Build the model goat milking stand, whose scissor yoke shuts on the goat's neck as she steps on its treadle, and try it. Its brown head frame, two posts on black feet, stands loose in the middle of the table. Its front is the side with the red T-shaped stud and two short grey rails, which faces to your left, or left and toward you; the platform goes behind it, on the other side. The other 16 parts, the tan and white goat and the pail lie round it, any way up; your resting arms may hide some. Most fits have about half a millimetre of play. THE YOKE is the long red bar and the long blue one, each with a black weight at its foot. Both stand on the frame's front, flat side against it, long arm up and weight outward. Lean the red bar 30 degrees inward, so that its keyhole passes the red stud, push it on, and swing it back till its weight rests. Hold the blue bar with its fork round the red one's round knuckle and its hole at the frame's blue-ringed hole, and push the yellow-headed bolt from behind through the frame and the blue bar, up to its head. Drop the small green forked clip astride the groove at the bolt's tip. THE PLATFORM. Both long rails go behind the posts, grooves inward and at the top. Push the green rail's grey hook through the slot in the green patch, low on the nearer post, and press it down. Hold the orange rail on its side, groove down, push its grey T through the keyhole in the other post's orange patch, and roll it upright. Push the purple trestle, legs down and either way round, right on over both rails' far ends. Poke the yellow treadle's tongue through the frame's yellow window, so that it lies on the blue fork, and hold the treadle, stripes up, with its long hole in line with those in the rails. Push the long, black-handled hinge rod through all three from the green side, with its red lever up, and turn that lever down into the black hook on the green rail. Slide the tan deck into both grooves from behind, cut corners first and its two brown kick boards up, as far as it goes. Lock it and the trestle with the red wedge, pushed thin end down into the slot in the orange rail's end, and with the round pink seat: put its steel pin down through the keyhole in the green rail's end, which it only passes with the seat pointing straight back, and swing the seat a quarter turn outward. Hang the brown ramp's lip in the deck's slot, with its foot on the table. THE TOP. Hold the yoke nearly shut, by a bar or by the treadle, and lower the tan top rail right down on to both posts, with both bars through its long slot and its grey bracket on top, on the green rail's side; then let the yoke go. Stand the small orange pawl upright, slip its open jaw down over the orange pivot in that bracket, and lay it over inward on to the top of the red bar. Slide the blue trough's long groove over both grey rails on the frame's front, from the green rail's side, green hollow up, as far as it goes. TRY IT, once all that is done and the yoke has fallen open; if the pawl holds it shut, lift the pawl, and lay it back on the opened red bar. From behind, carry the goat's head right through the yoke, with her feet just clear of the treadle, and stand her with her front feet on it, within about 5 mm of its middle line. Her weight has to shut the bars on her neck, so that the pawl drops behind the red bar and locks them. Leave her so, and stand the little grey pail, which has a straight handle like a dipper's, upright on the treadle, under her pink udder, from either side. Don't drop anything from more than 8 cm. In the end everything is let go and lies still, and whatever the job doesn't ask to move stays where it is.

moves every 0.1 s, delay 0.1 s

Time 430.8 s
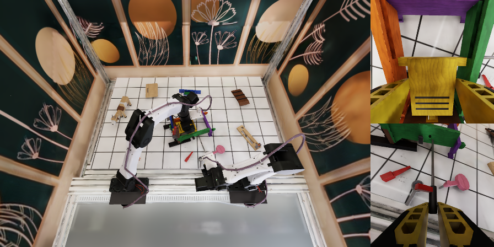C560 R531731318494571570594480529014 L502729374517598502530496405075

R496497498
R497498499
R498499499
R498499499
